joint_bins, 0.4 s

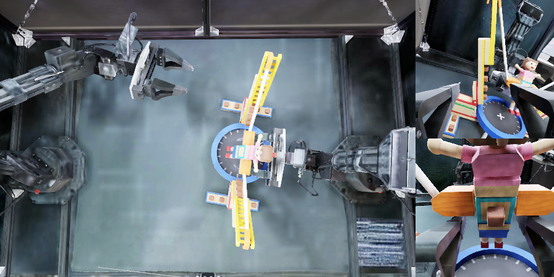R joints -7 14 68 0 -95 -1, 41 -84 158, 11 98 19, 99 -11 2, 57. L joints 52 7 34 71 -69 -68, 210 49 235, -17 -98 -1, -91 16 39, 61. Camera 0 -7 853, 11 1 -99, 0 -100 -1

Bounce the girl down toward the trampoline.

129 127 124 129 133 128 240 128 128 128 128 128 128 252
